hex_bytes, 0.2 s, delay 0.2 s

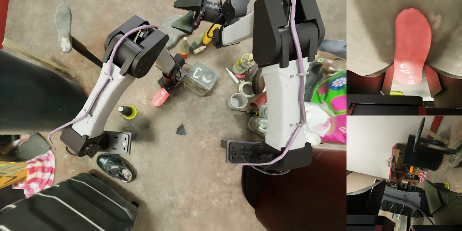R -2 368 394, -98 -16 13, -13 97 18, 87. L -67 728 242, 1 100 0, 69 -1 -72, 68. Camera 741, -4 99 11, 100 4 0

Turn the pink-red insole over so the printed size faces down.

8008008008008008000107CB7BE6867AE7F47D0AE2
